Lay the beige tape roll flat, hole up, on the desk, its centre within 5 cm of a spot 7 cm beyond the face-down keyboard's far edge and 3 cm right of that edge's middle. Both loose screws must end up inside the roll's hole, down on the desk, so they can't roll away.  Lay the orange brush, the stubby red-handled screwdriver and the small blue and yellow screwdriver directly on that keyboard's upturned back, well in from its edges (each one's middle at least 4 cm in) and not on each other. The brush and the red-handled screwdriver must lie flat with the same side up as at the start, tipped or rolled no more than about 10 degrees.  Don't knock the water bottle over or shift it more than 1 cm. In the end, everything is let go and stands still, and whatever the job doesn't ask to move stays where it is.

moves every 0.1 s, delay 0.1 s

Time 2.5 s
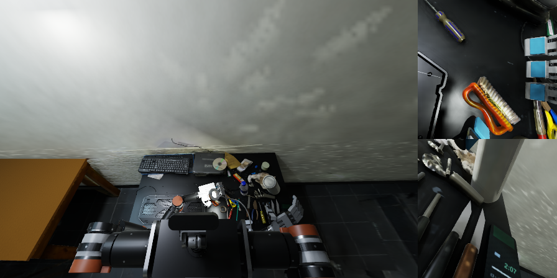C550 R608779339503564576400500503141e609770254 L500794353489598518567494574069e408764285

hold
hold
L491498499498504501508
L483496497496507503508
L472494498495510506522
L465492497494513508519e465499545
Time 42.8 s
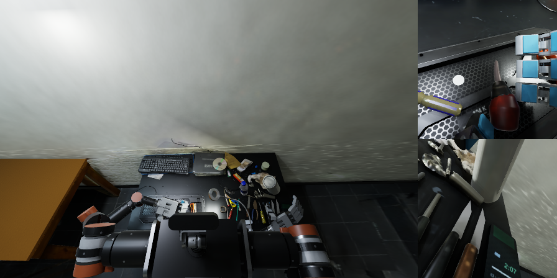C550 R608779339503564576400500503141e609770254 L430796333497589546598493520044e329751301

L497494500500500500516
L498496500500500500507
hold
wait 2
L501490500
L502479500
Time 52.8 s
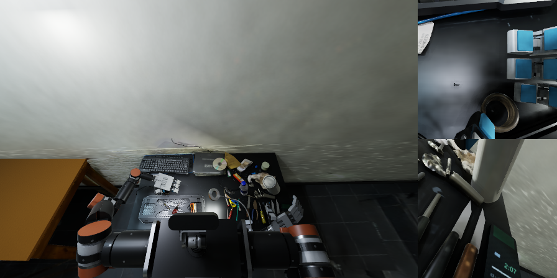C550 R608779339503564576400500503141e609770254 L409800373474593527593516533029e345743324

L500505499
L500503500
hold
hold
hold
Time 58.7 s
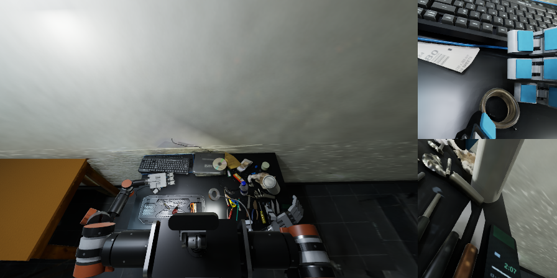C550 R608779339503564576400500503141e609770254 L401802387476587544578491561028e337754307

L509500503
L509500502
L508500501
L508500500
L507500499
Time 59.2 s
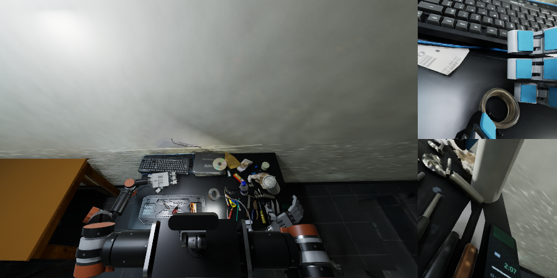C550 R608779339503564576400500503141e609770254 L405802388476587544578491562028e340755308

L506500499
L505500499
L503500498
hold
hold
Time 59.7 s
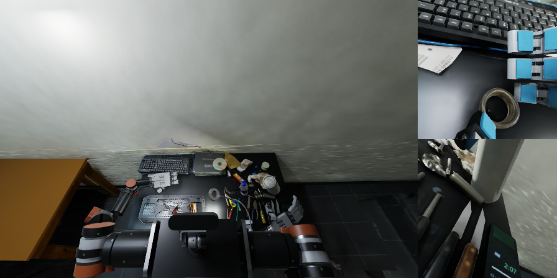C550 R608779339503564576400500503141e609770254 L408802388476587544578490561028e340755308

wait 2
L500498500
L500496500
L500495500
L499495499
L497497496
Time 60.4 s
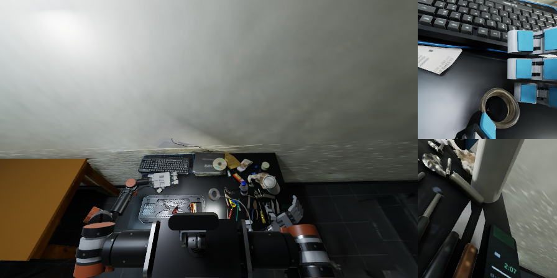C550 R608779339503564576400500503141e609770254 L407800387476587544578491561028e339755308

L496498494
L496500493
L496501493
L497502496
L498503498
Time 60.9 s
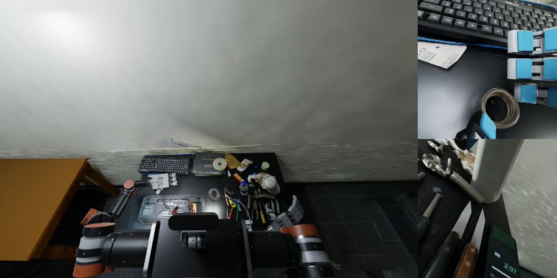C550 R608779339503564576400500503141e609770254 L406800384476587544578491561028e337755306

L499504499
L500504500
L500503500
L500502499
hold
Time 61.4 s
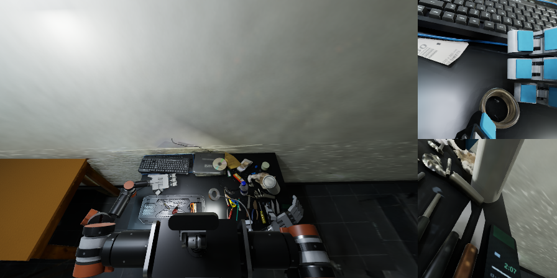C550 R608779339503564576400500503141e609770254 L405802384476587544578491561028e337755305

L500501500
hold
hold
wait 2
L504500500
L508500500
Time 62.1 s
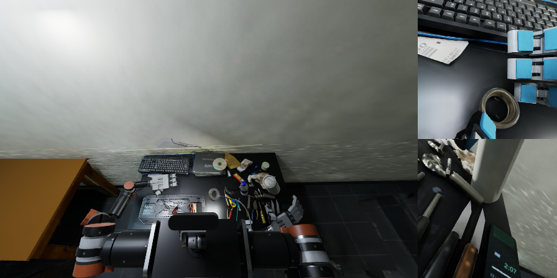C550 R608779339503564576400500503141e609770254 L406802384476587544578491562028e338756305

L513500499
L517500499
L521500499
L523499499
L523499499
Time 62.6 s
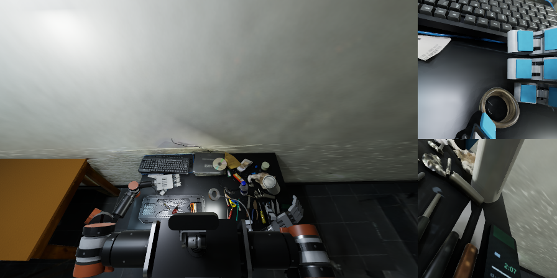C550 R608779339503564576400500503141e609770254 L415802383476587544578491562028e342757306

L523500499
L523500499
L522499499
L519499499
L516500499
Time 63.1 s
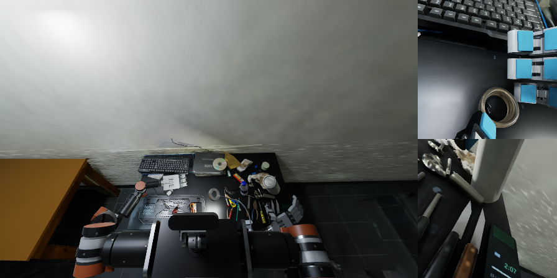C550 R608779339503564576400500503141e609770254 L427802383476587544578491562028e348759308

L511500500
L507499500
L501499500
L497500500
L497500500
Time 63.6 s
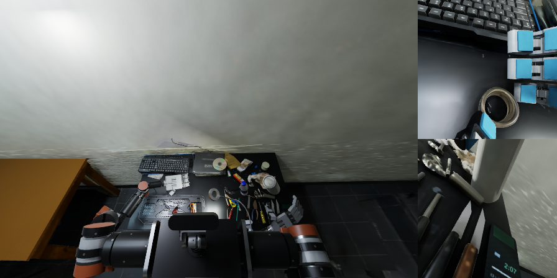C550 R608779339503564576400500503141e609770254 L430802383476587544578491561028e350759308

hold
hold
hold
L500499500500500500538
L500498500500500500538
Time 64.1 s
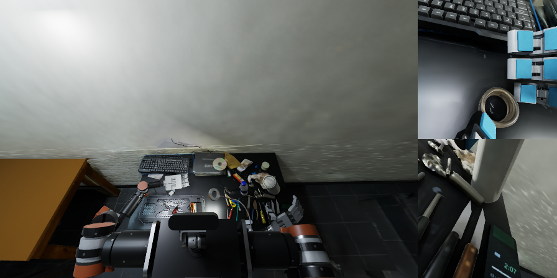C550 R608779339503564576400500503141e609770254 L429802383476587544578491561046e348759308

L500487500500500500516
L500477500
L481475500501500500505
L463475499501500500505
L451479499500500501508
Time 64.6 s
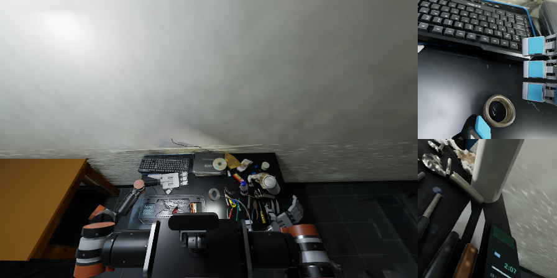C550 R608779339503564576400500503141e609770254 L422791382477587544578490561064e341755308

L444482498500500501507
L450486498500500501507
L458488498500500500505e480491490
L467490499500499500505e486495492
L475493499
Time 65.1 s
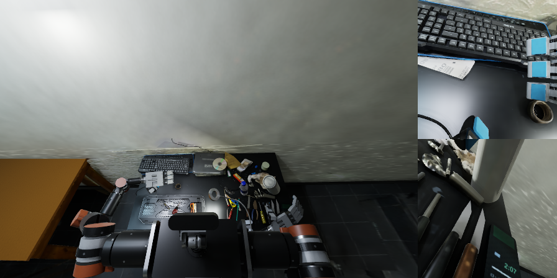C550 R608779339503564576400500503141e609770254 L397783381476587544578491561074e327749304

L488496499
L497500500
hold
hold
hold
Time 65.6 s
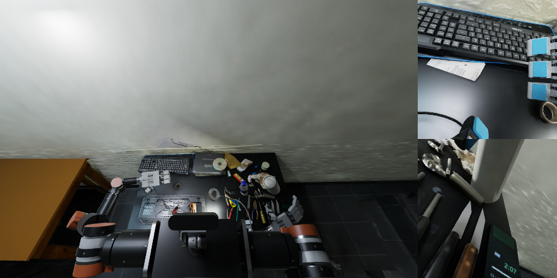C550 R608779339503564576400500503141e609770254 L394782381476587544578491562075e325748303

hold
hold
hold
hold
hold
